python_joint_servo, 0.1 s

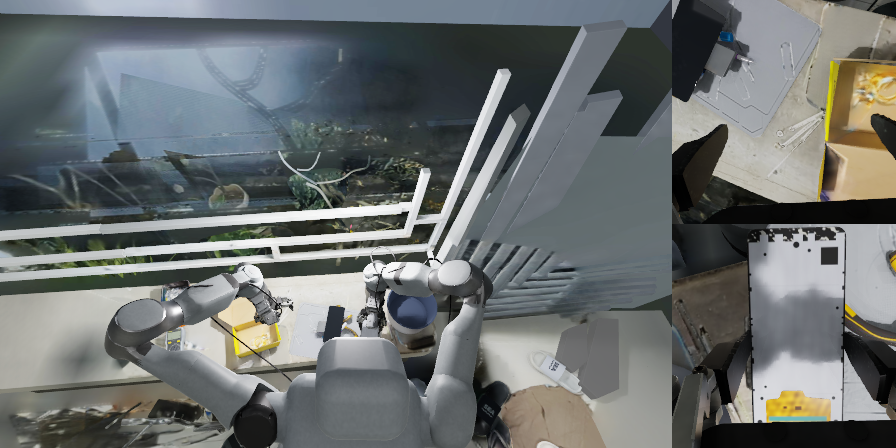R joints 35 72 -108 85 12 30 -51, 360 -88 57, -31 3 -95, 12 99 -1, 70. L joints 115 32 -56 -111 0 -25 43, 365 255 169, 0 -23 -97, -46 87 -20, 100. Camera -83 39 1470, 56 2 -83, 4 -100 1
right.servo_j([0.614, 1.257, -1.889, 1.482, 0.214, 0.530, -0.882])
right.gripper.move(0.070)
left.servo_j([2.003, 0.559, -0.985, -1.933, 0.001, -0.437, 0.758])
left.gripper.move(0.100)

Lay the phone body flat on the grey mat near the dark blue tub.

right.servo_j([0.551, 1.249, -1.857, 1.447, 0.173, 0.525, -0.892])
right.gripper.move(0.029)
